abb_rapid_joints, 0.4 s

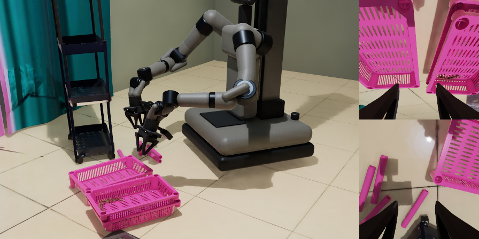R joints -33 27 -44 -95 -36 11 -82, 479 -37 205, -5 21 -98, 87 49 6, 43. L joints -22 38 -28 -99 -86 -44 -62, 528 181 180, 41 10 -91, -21 98 2, 43. Camera 938 1688 881, -33 -88 -34, -93 36 0
T_ROB_R: MoveAbsJ [-33.1,26.7,-44.3,-94.8,-36.3,10.6,-82.4], vmax, fine, tool0;
T_ROB_R: g_MoveTo 43.3;
T_ROB_L: MoveAbsJ [-21.5,37.6,-27.7,-99.5,-85.9,-44.1,-61.8], vmax, fine, tool0;
T_ROB_L: g_MoveTo 43.2;

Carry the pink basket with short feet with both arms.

T_ROB_R: MoveAbsJ [-29.2,18.8,-42.3,-85.2,-35.5,15.3,-74.9], vmax, fine, tool0;
T_ROB_R: g_MoveTo 43.6;
T_ROB_L: MoveAbsJ [-21.5,29.9,-27.6,-88.6,-97.8,-40.9,-53.5], vmax, fine, tool0;
T_ROB_L: g_MoveTo 44.2;
